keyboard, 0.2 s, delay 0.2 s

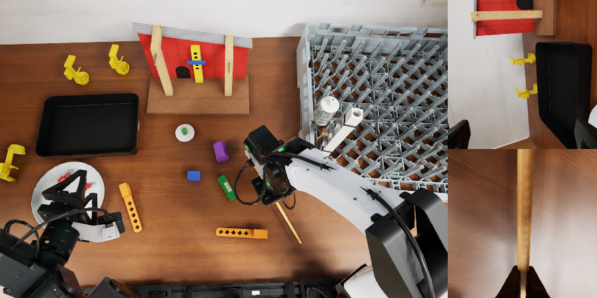R 124 759 176, 2 100 -2, 89 -1 46, 6. L -271 583 146, 12 36 92, -5 93 -36, 75. Camera 792, 0 93 36, 100 0 0

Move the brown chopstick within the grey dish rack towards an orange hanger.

R> f7 s3 q1 x6
